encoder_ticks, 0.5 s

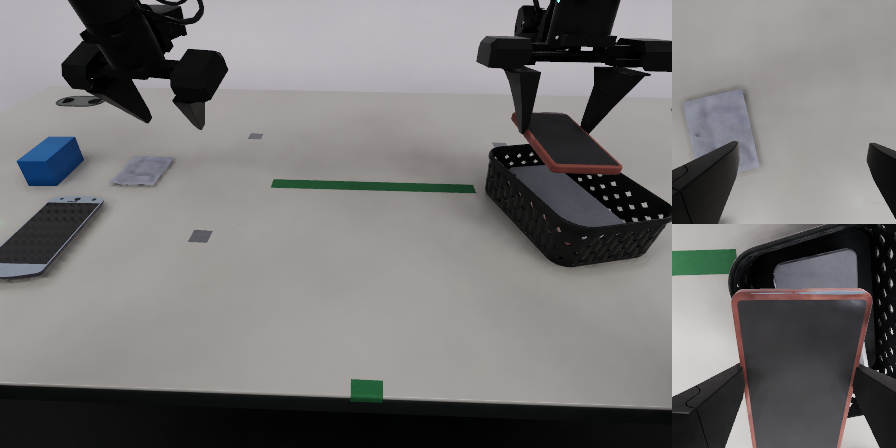R joints 13 122 92 -70 -2 16, 350 -232 120, -15 0 -99, -4 -100 1, 68. L joints -13 106 66 -24 2 2, 407 234 96, 36 -10 -93, -25 -97 1, 78. Camera -100 10 302, 81 1 -59, 2 -100 1
2192,3440,3096,1255,2023,2232,68,1899,3253,2801,1772,2075,2068,78

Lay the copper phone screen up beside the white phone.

2291,3443,3138,1246,1972,2578,57,1797,3152,2757,1749,2095,2109,80
